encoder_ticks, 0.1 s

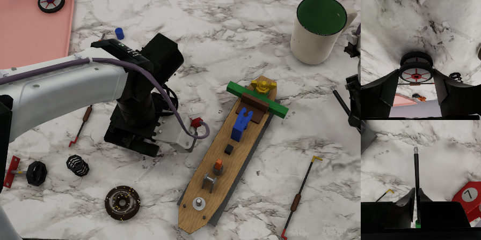R joints 2 79 45 -27 -10 -22, 296 -289 72, 47 17 -87, 41 -91 4, 7. L joints -37 108 70 -52 0 72, 279 147 31, -1 0 -100, -96 29 1, 67. Camera 1 -1 697, 41 6 -91, 4 -100 -5
2068,2950,2557,1746,1939,1795,7,1626,3281,2840,1459,2052,2863,67

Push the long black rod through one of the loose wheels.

2141,2874,2615,1664,1896,1614,0,1620,3198,2850,1461,2107,2914,55
